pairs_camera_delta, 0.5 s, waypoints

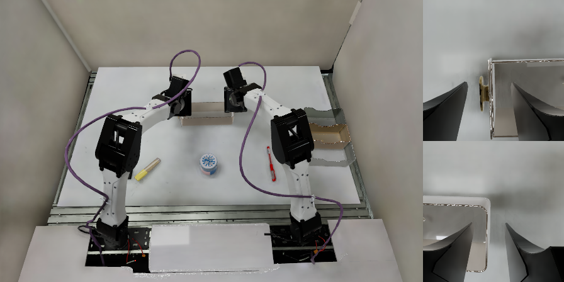R 93 -136 1096, -5 -9 99, 100 -3 5, 39. L -133 -130 1093, 0 -22 98, 100 0 0, 53. Camera 929, 0 -50 -86

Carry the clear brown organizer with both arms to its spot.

R: position x=+1 y=+3 z=-1 rotation rx=-0.5 ry=+0.0 rz=+0.2 grip=+43 | L: position x=-2 y=-1 z=-3 rotation rx=+0.2 ry=-0.5 rz=-0.3 grip=+29
